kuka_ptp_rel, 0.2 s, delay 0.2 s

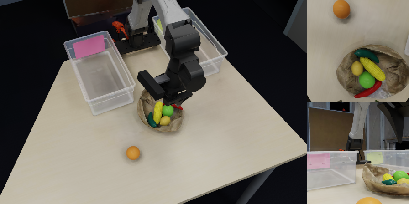R joints 1 117 104 -76 15 76, 384 4 136, 2 -26 -96, -97 -25 5, 53. Camera 887 -258 880, -55 21 -81, 35 94 0

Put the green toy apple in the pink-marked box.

PTP_REL {A1 -0.42, A2 0.45, A3 -0.65, A4 0.68, A5 -0.47, A6 0.84}
GRIP(53.0)
